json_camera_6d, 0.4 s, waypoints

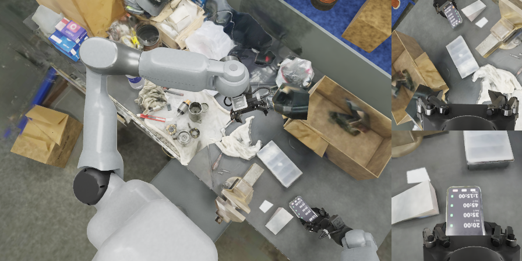R 498 378 1222, -22 -3 97, 80 -57 16, 72. L 209 -43 974, 42 37 83, -90 28 33, 89. Camera 1322, 0 -25 -97
{"right": {"position": [0.498, 0.378, 1.222], "rotation": [-0.555, -0.818, -0.152, 0.802, -0.574, 0.163], "gripper": 0.072}, "left": {"position": [0.209, -0.043, 0.974], "rotation": [0.112, 0.887, -0.448, -0.903, 0.279, 0.328], "gripper": 0.089}}

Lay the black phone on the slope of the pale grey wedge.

{"right": {"position": [0.474, 0.367, 1.166], "rotation": [-0.795, -0.589, -0.145, 0.559, -0.804, 0.202], "gripper": 0.056}, "left": {"position": [0.209, -0.043, 0.974], "rotation": [0.112, 0.887, -0.448, -0.902, 0.280, 0.328], "gripper": 0.089}}
